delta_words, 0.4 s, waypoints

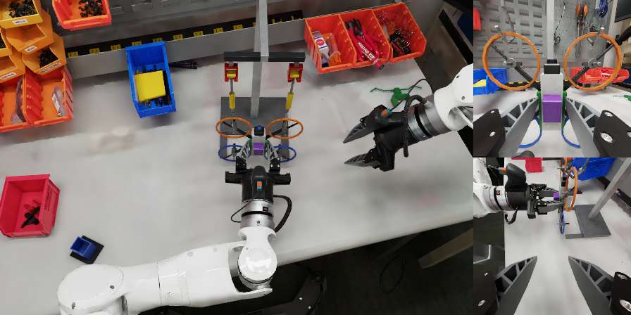R 254 747 416, -61 79 6, 8 -1 100, 50. L 51 791 459, 5 2 100, 100 0 -5, 39. Camera 916, 0 88 47, 100 0 0

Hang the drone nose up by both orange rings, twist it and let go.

R right 0 tipaway 0 open 1 L right 1 down 2 cw 4 tipright 1 close 39
